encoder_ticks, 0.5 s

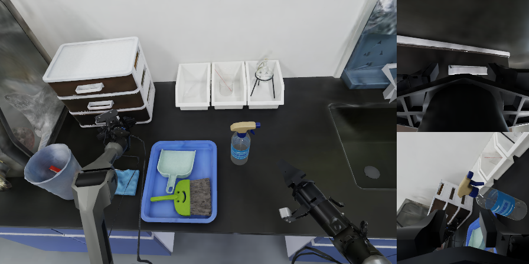R joints 7 70 -20 -34 -46 -91, 317 -170 232, 86 51 -7, 16 -39 -91, 44. L joints 8 138 -97 -79 -23 66, 604 472 61, 73 50 -47, -56 83 2, 84. Camera -8 -4 852, 58 11 -81, 7 -99 -9
2126,2844,1823,1660,1527,1018,44,2145,3616,948,1143,1785,2803,84

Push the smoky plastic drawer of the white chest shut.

2126,2844,1823,1660,1527,1018,44,2140,3598,967,1162,1803,2787,85
